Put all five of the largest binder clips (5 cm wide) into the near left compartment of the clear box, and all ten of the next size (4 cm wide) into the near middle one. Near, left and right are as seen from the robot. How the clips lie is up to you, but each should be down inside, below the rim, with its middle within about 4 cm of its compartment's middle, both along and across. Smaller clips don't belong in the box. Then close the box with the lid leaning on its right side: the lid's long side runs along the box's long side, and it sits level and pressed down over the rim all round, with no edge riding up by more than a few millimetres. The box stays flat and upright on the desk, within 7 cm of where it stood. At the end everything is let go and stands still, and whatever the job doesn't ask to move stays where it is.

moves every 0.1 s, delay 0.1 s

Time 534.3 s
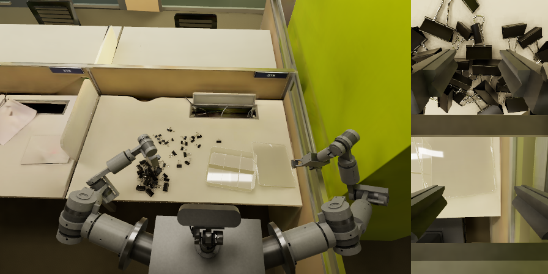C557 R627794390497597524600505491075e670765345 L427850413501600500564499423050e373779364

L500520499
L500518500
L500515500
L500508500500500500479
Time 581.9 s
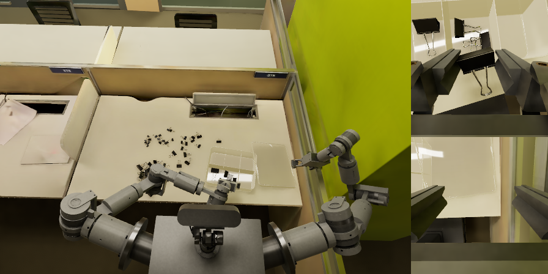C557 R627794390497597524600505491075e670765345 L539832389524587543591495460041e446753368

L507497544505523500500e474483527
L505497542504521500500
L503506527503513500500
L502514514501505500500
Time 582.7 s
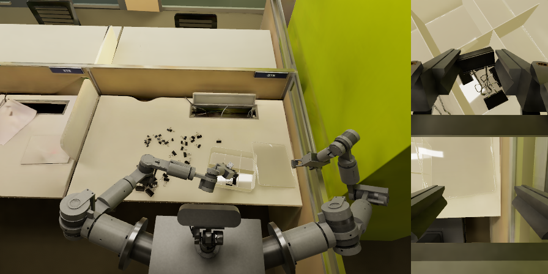C557 R627794390497597524600505491075e670765345 L542843408536584540575500434041e437753375

L502524500
L504517502
L502508501500500500514
L500502499500500500508
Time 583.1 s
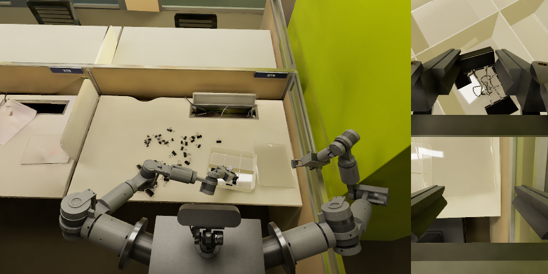C557 R627794390497597524600505491075e670765345 L543850408536584540575500434043e439756371

L500501500500500500505
hold
hold
hold
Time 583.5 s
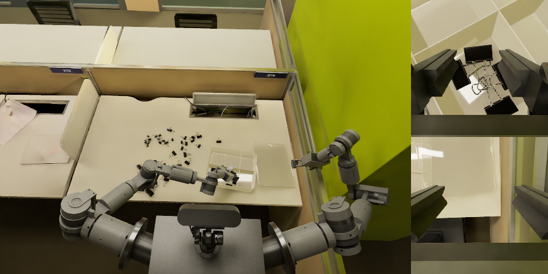C557 R627794390497597524600505491075e670765345 L543850408536584540575500434049e439756372

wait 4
L500489499
L499479499
L496469501
L494462501
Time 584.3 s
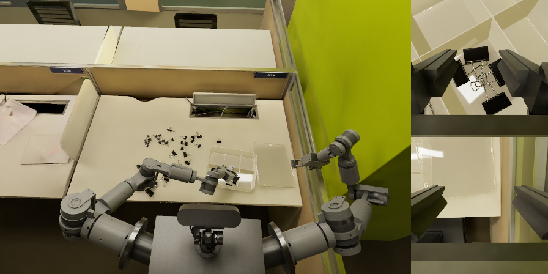C557 R627794390497597524600505491075e670765345 L543843407536584540574500433049e436753375

L480474502499501501500
L467488503497502503500
L450497506496502505500
L437502508495503506500
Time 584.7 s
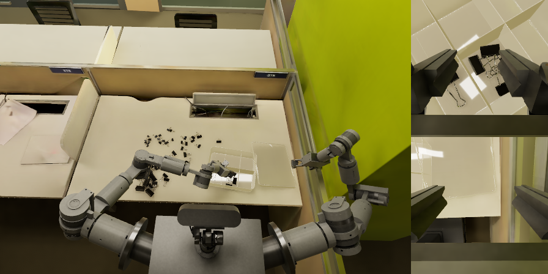C557 R627794390497597524600505491075e670765345 L530836409534587536572501431049e425748382

L435503508494503506500
L433503509494502506500
L434502509494503506500e449499506
L433502510494502506500e449500503
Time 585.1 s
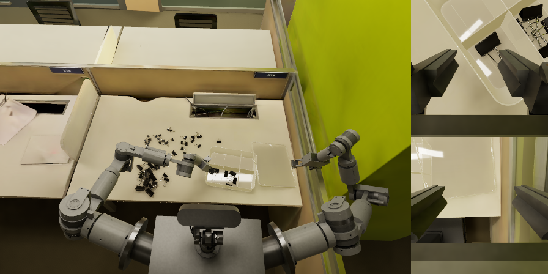C557 R627794390497597524600505491075e670765345 L502836414527592527568502427049e404745389

L434503508494502506500
L433503508494503506500
L433502508494502506500
L435502507494502506500
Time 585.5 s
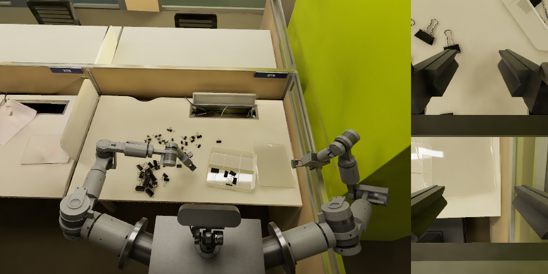C557 R627794390497597524600505491075e670765345 L473838417518597518564502423049e384743390

L434502508495502506500e460496492
L433502508495502506500e462498490
L434502507494502506504
L435502507494502506500
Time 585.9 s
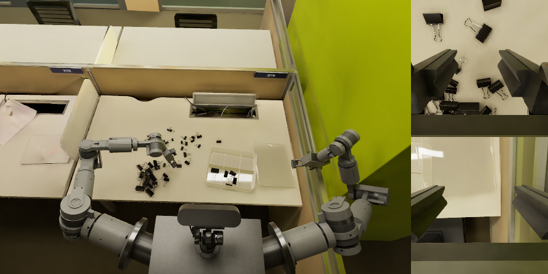C557 R627794390497597524600505491075e670765345 L445839421510599509560501420049e368740388

L438502507494502506500
L440502506494502506500
L455508504496502504500e484503491
L469513503498501502500e490509492
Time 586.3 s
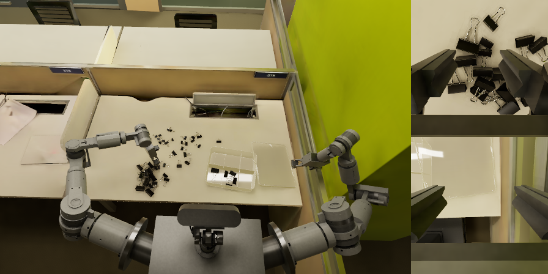C557 R627794390497597524600505491075e670765345 L421840425501600501557500418051e359737386

L484517501
L495518500
L499511500
L500503500
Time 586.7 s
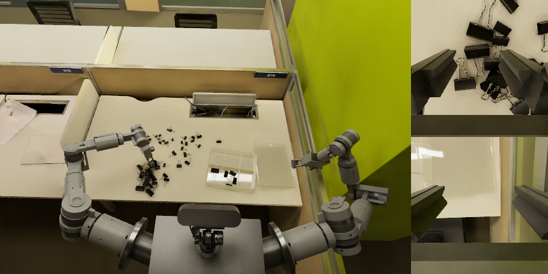C557 R627794390497597524600505491075e670765345 L417847425501600500557500418051e357740384

hold
hold
L498506501
L497513501500499501500
L498517500
